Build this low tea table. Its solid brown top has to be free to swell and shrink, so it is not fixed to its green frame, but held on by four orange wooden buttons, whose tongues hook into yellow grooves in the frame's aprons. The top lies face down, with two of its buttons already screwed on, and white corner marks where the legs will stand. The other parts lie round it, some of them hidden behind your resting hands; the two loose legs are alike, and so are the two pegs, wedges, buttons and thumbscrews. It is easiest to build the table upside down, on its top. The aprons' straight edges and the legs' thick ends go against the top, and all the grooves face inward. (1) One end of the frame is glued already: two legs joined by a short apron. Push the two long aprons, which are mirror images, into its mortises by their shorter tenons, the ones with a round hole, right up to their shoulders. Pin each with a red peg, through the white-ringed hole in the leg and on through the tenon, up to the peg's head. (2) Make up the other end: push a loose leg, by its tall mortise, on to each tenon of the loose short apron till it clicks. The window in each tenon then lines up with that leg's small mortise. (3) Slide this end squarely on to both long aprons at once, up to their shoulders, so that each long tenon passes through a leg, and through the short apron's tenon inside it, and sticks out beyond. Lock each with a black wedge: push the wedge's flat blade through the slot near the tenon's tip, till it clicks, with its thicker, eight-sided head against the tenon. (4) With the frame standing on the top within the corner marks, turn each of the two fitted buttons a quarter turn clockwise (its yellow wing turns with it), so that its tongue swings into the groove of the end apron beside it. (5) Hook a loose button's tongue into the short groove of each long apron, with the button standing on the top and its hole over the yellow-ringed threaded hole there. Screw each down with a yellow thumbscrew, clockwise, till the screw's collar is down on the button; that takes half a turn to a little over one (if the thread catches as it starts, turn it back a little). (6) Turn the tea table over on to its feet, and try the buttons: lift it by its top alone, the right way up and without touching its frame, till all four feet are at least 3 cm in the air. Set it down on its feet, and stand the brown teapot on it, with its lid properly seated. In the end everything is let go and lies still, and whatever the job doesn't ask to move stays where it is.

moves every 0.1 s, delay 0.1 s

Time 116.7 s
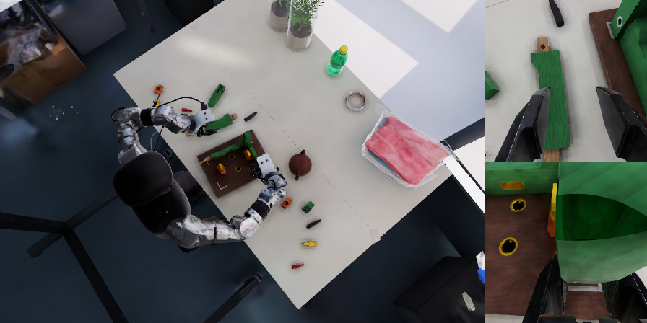C575 R510806334463560571589501546026e497765269 L468794366567571521527502404043e397761357

L452487533501511503500
L454486536502511503500
L453486539503511503500
L453489541504513504500
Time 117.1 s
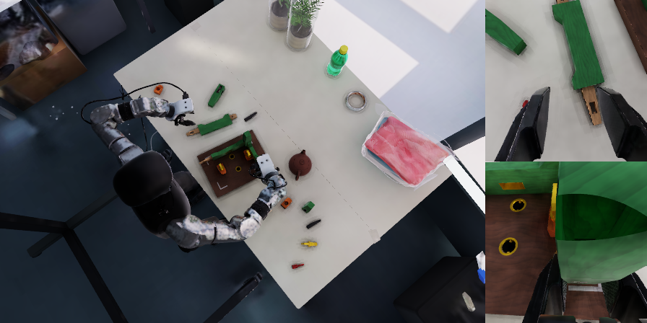C575 R510806334463560571589501546026e497765269 L449794374563577508514498401043e383748353

L451494541504514507500
L458506537504517510500
L463518531502518513500
L479530518501513512500
